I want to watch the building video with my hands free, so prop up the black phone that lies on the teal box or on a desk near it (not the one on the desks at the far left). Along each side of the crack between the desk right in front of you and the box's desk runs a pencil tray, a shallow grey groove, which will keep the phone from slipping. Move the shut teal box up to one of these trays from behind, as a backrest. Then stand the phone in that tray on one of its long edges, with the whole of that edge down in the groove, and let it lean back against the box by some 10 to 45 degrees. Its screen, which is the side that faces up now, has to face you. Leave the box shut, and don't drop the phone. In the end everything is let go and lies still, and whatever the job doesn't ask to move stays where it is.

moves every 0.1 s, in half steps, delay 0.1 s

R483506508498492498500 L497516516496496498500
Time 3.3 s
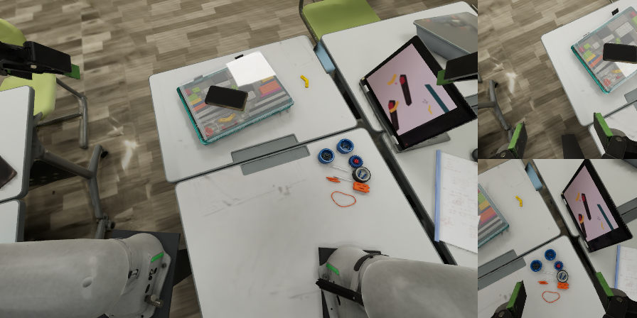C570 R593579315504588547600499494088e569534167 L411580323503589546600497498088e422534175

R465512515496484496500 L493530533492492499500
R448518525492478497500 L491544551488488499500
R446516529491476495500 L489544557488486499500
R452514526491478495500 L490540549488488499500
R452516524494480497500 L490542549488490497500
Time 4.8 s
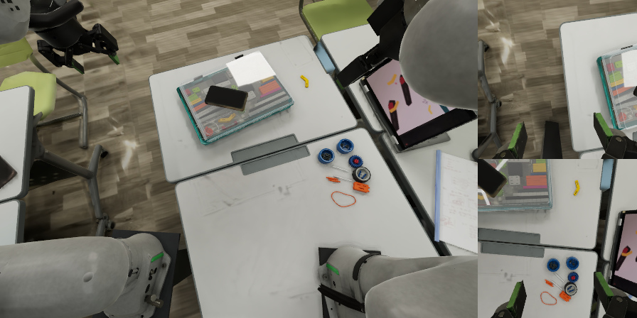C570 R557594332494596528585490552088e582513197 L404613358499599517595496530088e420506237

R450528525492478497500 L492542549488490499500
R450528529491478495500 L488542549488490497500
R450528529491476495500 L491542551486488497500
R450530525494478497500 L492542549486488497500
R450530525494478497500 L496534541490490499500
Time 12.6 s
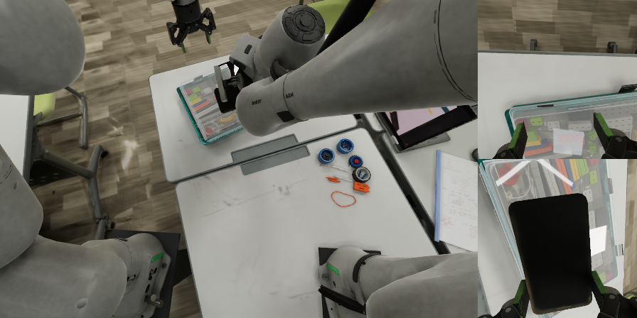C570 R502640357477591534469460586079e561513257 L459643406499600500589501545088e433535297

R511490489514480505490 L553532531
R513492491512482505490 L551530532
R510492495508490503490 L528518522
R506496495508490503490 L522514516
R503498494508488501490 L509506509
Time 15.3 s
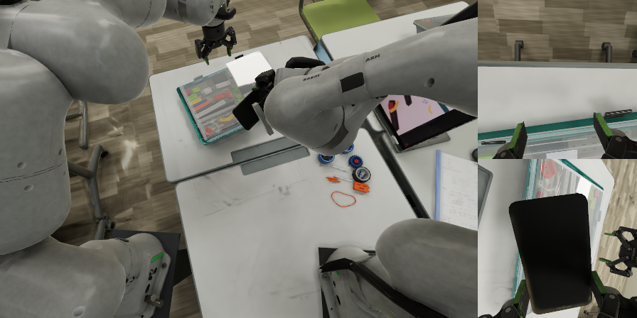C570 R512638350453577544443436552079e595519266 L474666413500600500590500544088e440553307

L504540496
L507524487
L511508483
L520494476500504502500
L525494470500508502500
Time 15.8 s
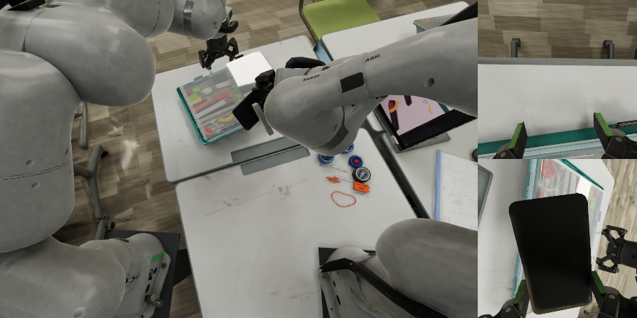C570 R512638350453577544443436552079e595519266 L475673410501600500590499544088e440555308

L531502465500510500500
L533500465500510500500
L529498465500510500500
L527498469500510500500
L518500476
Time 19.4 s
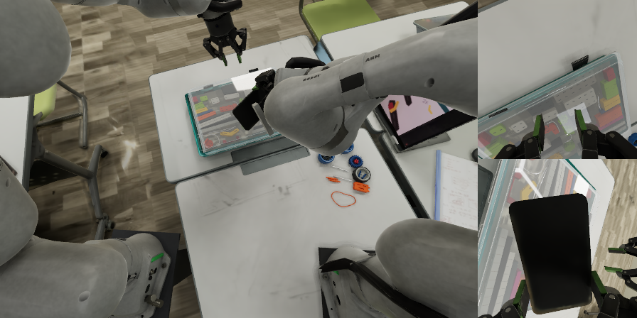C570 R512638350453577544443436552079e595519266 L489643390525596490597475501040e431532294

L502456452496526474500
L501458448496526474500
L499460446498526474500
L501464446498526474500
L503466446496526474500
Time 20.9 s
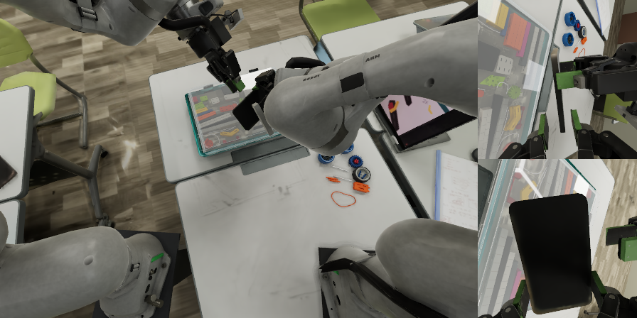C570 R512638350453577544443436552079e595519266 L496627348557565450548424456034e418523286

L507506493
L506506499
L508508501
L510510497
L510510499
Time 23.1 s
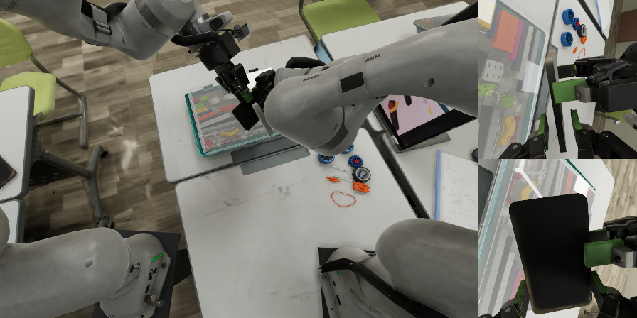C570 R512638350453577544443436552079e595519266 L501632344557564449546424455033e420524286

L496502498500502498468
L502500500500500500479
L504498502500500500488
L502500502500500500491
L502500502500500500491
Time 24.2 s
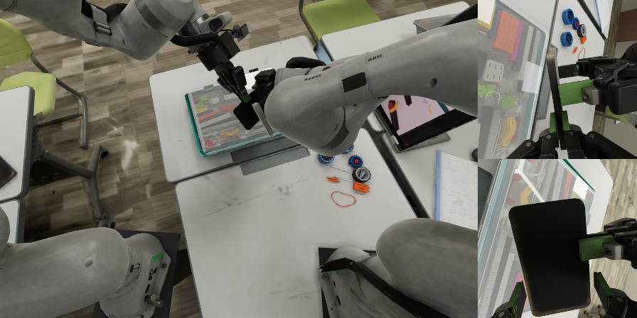C570 R511638349452576544444435552088e596519266 L501632344558564449545423455010e419524287

R530466475498504498500
R547464470492516497500
R547472470484528497500
R546480472482532498500 L503498490504506504491
R544484472482534498500 L506498481511510509491
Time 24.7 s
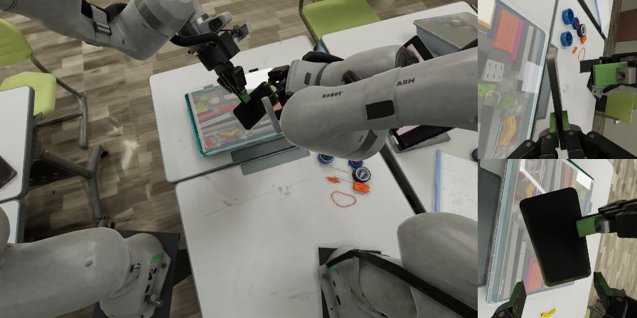C570 R520631344459580544452440564088e592511248 L500632344557564449545423454010e420523286

R546482474482536498500e437476403 L511498471519518514491
R548482472480538498500e441482399 L513498467524520516491
R551482469478542496500e463490401 L513504465526522518491
R557480467475546494500e490498407 L511508469526522518491
R561474466475546494500e514504410 L509512471526522518491
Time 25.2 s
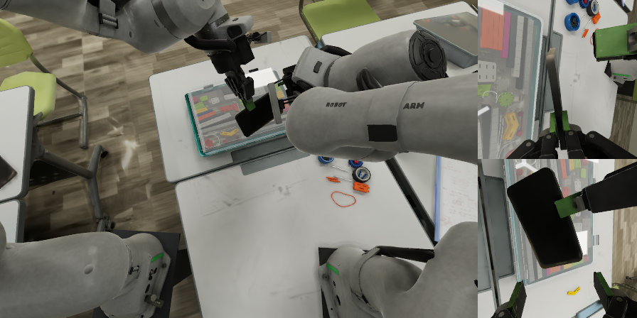C570 R528627339469586542470450581088e583507230 L504632336539580454544440433010e426518278

R561470466475546494500e527508417 L508512475524522516491
R558468471477544494500e528510429 L506516477524522516491
R546466478482538496500 L506518479524522518491
R534468481484532497500 L506524481526520518491
R533472483484532497500 L504526482526522518491
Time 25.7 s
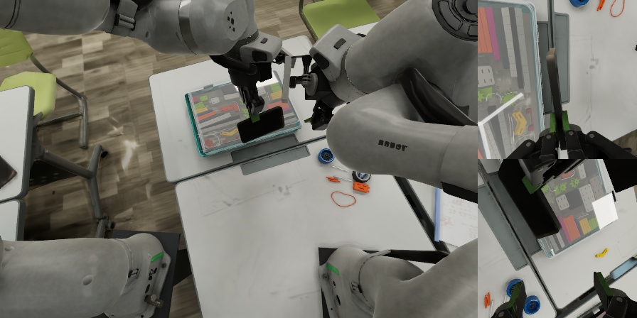C570 R540620332485593532501468595088e588509214 L506635330517593467535463414010e432514270

R529470485486528497500 L504546482517514511491
R525472486488524497500e531510487 L506562481509506505491
R521476488490520499500e534510493 L507570485
R529464483488524499500 L505562493
R538450478484530499500 L504550500
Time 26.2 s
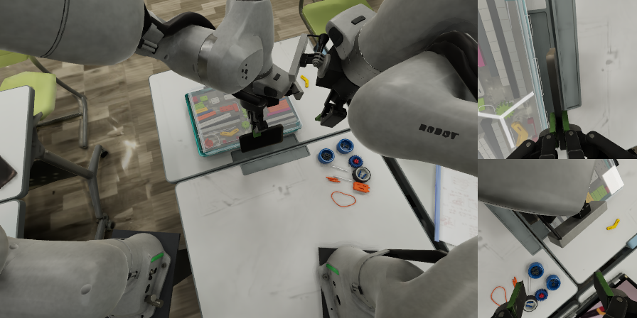C570 R546614329493597524522478595088e593511210 L507647325508597475529474408010e434515271

R527460486490518499500e533514487 L500530502
R519462488496508498500e551518491 L500512502
R521468484496508500500
R529456483496508500500
R523462488496506500500e539520488
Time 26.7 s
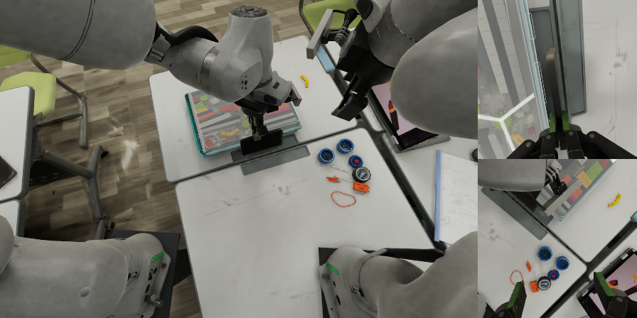C570 R554603324497599516538486591088e602515206 L508654325508597476529474408010e435518275

R511478491e547518504
R510480495
R512482495
R512484495e528516497
R508486495e537518505
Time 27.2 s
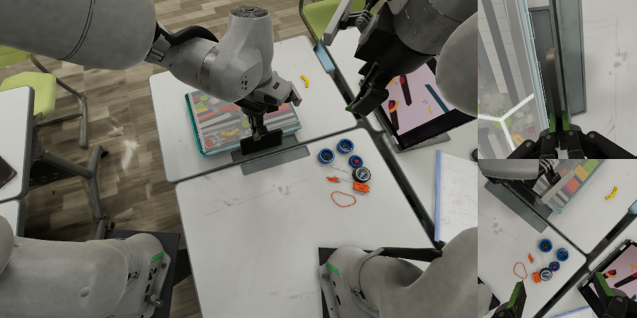C570 R558597322498599515540487591088e608518204 L508654325508597476529474408010e435518275

R506486495
R508486497
R508488497
R504492498e518510502
R502496498e520510504
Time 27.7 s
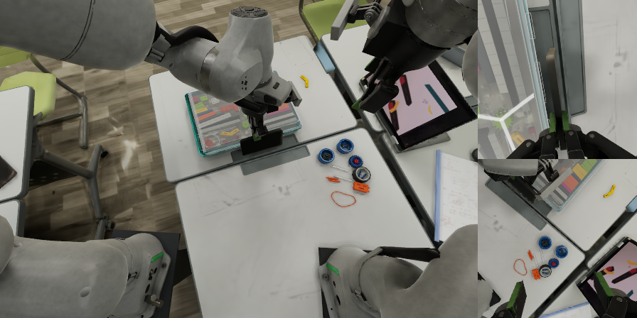C570 R559594322498599515540487591088e613520204 L508654325508597476529475408010e435518275

hold
hold
hold
hold
L500506498502500502491
L500512498504500502491
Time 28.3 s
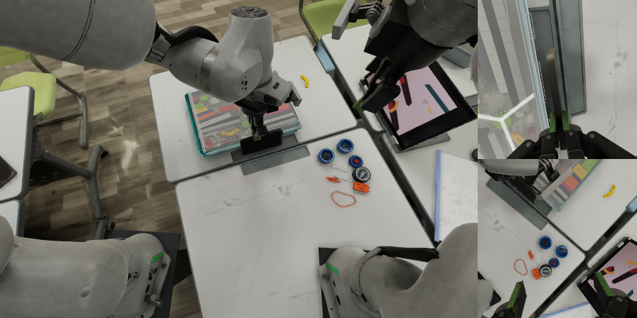C570 R559594321498599515540487591088e615522205 L508654325508597476529475408010e435518275

L500514498
L498514500
L498516502
L502512502
L502510500
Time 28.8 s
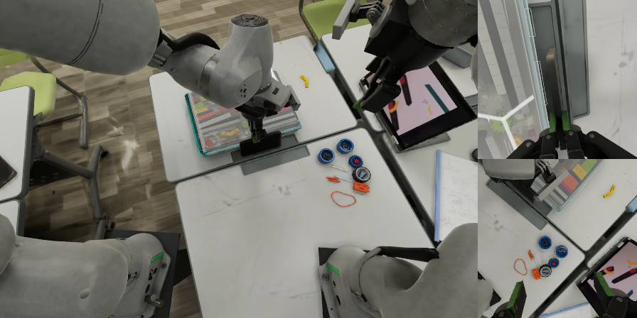C570 R559594321498599515540487591088e615522205 L508657324507597478529477407010e436518276

L502506502
L500510502
L502512502
L502508502
L500500500
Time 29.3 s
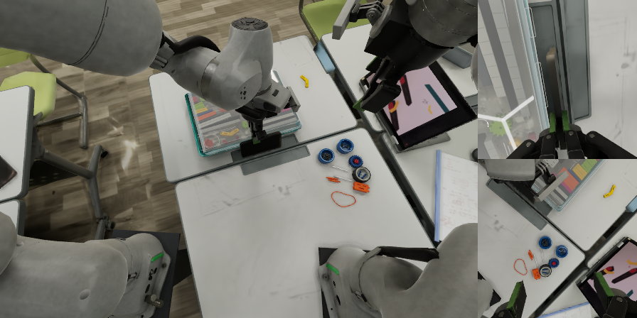C570 R559594321498599515540487591088e615522204 L508658324507597478529477407010e436519277

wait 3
L500500500500500500514
L500498500500500500509
L500498498500500500509
L500498498
L500494500
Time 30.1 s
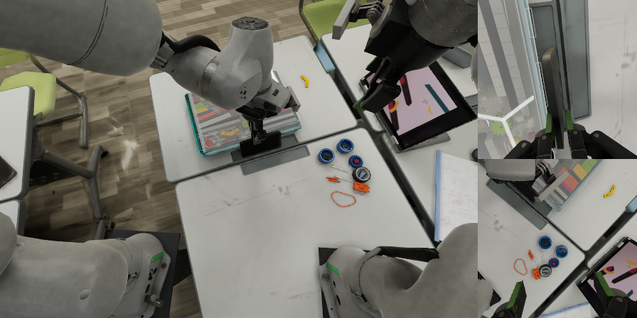C570 R559594321498599515540487591088e615522204 L508658324507597478529477407018e436519277

L500490502
L498486504
L499484508
L497468512
L495452514
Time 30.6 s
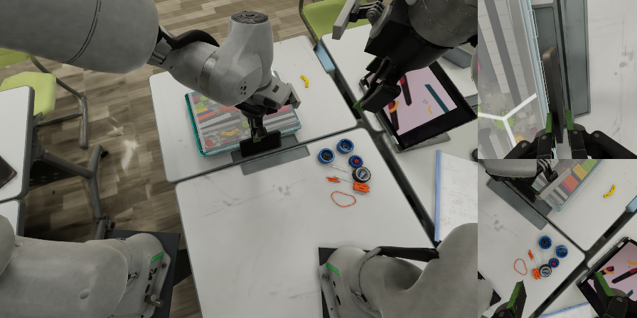C570 R559594321498599515540487591088e615522204 L507655326507597478529477407018e436517274

L495420509500500500540
L498400504500500500540
L500404500500500500540
L500422498498500500540
L498468498498500500540
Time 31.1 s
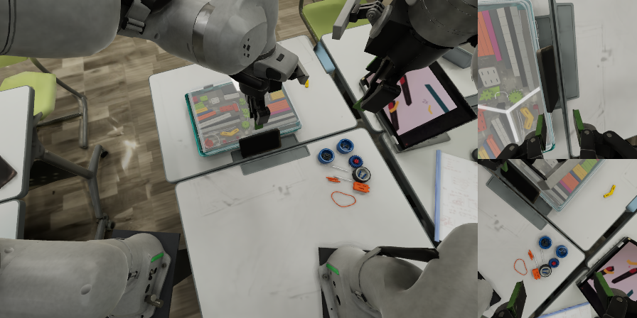C570 R559594321498599515540487591088e615522204 L507635328507597479529478407040e434512263

L500492502500500500538
L500506500500500500529
L500504502500500500519
L500502502500500500510
hold
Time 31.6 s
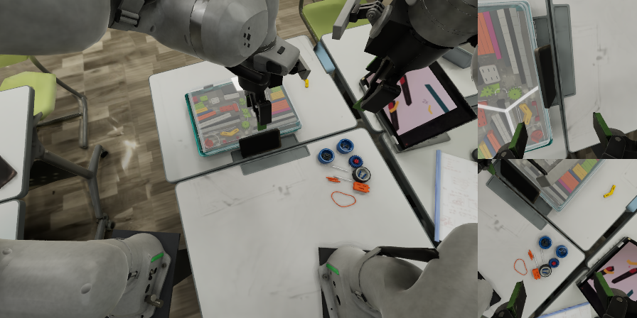C570 R559594321498599515540487591088e615522204 L507631327507597478529477407087e434511260

hold
hold
hold
hold
hold
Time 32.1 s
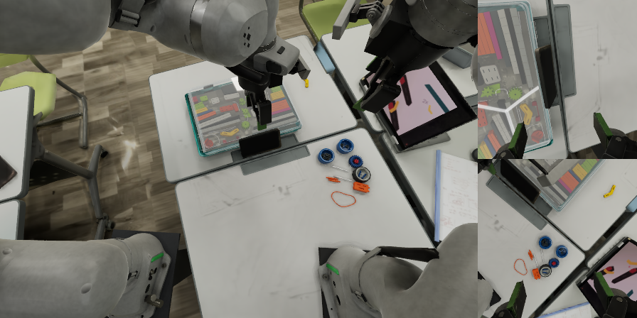C570 R559594321498599515540487591088e615522204 L507631328507597478529477407088e434511261

hold
hold
hold
hold
hold
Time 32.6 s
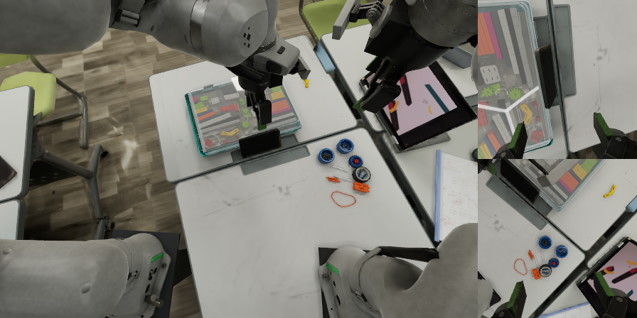C570 R559594321498599515540487591088e615522204 L507631328507597478529477407088e434511261

hold
hold
hold
hold
hold
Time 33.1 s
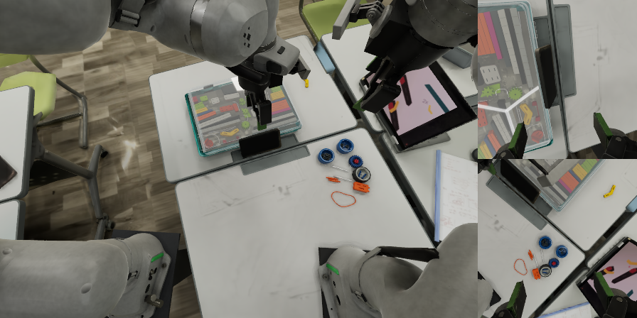C570 R559594321498599515540487591088e615522204 L507631328507597478529477407088e434511261

done
